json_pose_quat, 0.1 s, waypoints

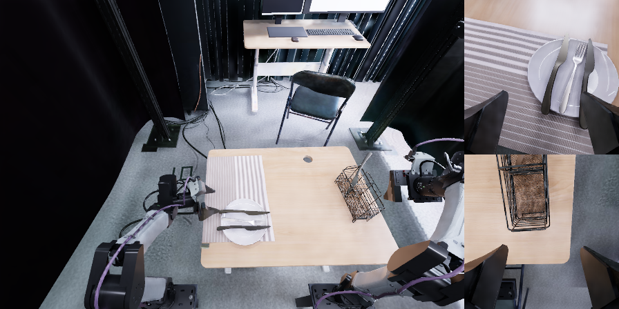R 273 -510 239, 52 -1 -86, -1 -100 1, 87. L 311 144 140, 25 -94 -22, -96 -26 2, 86. Camera -42 60 878, 62 1 -78, 0 -100 -2
{"right": {"position": [0.273, -0.510, 0.239], "rotation": [0.005, 0.963, -0.006, 0.268], "gripper": 0.087}, "left": {"position": [0.311, 0.144, 0.140], "rotation": [0.385, 0.624, -0.469, 0.493], "gripper": 0.086}}

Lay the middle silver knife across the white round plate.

{"right": {"position": [0.273, -0.509, 0.237], "rotation": [0.003, 0.964, -0.005, 0.264]}, "left": {"position": [0.312, 0.143, 0.139], "rotation": [0.386, 0.623, -0.470, 0.492], "gripper": 0.087}}
